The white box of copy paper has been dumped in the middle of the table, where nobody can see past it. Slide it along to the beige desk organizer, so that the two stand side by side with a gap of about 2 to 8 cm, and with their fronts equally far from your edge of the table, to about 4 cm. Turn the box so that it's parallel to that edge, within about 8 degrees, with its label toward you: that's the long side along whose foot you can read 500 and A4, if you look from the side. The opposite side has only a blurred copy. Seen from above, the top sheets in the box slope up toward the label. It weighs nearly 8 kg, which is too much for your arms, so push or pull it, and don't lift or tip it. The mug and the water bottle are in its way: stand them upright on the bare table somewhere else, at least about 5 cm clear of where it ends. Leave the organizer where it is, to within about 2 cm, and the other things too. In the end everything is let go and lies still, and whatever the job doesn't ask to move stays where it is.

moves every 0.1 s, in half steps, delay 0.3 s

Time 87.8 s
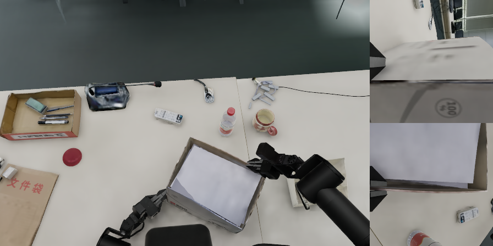C567 R560780324443578524541502591007e626717237 L480817307571517568569501427000e418773197

R500502502502504498500 L511500491500502500500
R504504508504506496500 L519500485498506498500
R506504508504504498500 L523500481498506498500
R507502510 L527500477
R509502511 L531502476
R511500513 L533502474498506498500e492496498
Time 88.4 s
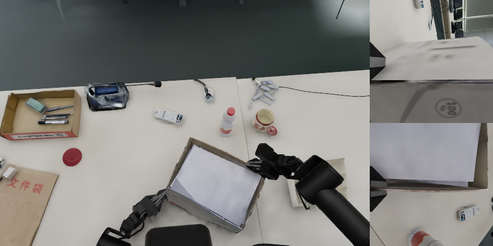C567 R560780324444579525542501591007e626718236 L480817307571517568569501427000e417773197

R513500515 L536500472498506498500e490496497
R513500515 L538500470498508498500
R515500517 L538502470498508496500
R517500519502502496500 L540502470498508496500
R519500519504500496500 L540500468498508496500
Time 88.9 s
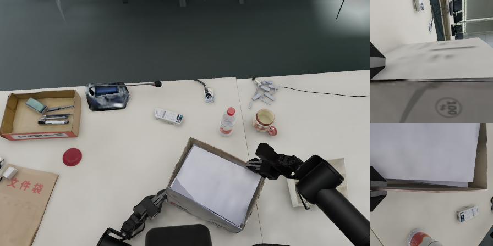C567 R560780324443578525542502591007e626717237 L480817307569517570571502429000e416772197

R521500521 L542500468498508496500
R523498523504502496500 L544500466498508496500
R525498525504502496500 L546500464498508496500e500498496
R521500521504500496500 L544500468500506496500e498498496
R519500519 L540502470500506496500
